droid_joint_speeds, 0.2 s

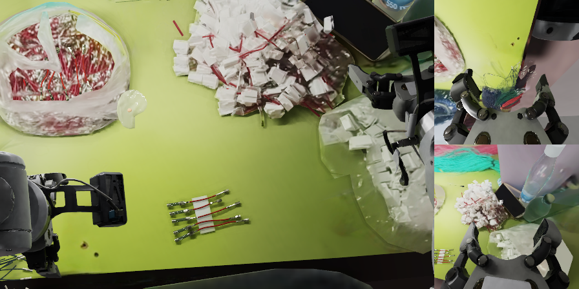R joints -87 -76 99 -125 -71 -6 62, 469 -285 195, 83 11 -54, 14 -99 1, 121. L joints -10 -32 25 -123 21 -20 -67, 291 216 129, 0 0 -100, -100 -3 0, 120. Camera 191 -8 1007, 22 -2 -98, -11 -99 0

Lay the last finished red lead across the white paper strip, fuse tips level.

[0.00, 0.00, 0.00, 0.00, 0.00, 0.00, 0.00, 0.00, -0.01, 0.07, 0.02, -0.02, 0.04, -0.06, 0.02, 0.00]
